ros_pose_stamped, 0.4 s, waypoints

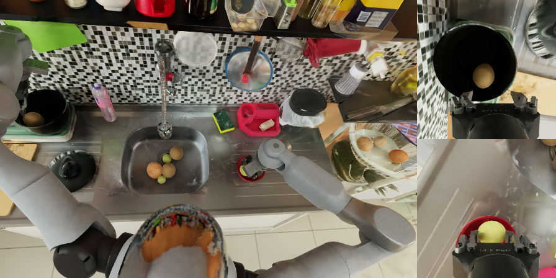R 443 -176 154, 18 11 -98, 66 73 20, 49. L 404 738 296, -16 30 -94, -89 -45 0, 78. Camera -2 -3 1113, 50 2 -87, 23 -97 11
right_pose: {position: {x: 0.4433, y: -0.1756, z: 0.1537}, orientation: {x: 0.360, y: 0.927, z: 0.085, w: 0.063}}
right_gripper: {position: 0.0493}
left_pose: {position: {x: 0.4040, y: 0.7380, z: 0.2965}, orientation: {x: -0.839, y: 0.516, z: 0.148, w: 0.090}}
left_gripper: {position: 0.0783}

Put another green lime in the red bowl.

right_pose: {position: {x: 0.4424, y: -0.1768, z: 0.1453}, orientation: {x: 0.360, y: 0.927, z: 0.082, w: 0.062}}
right_gripper: {position: 0.0082}
left_pose: {position: {x: 0.4038, y: 0.7379, z: 0.2962}, orientation: {x: -0.838, y: 0.518, z: 0.149, w: 0.091}}
left_gripper: {position: 0.0786}
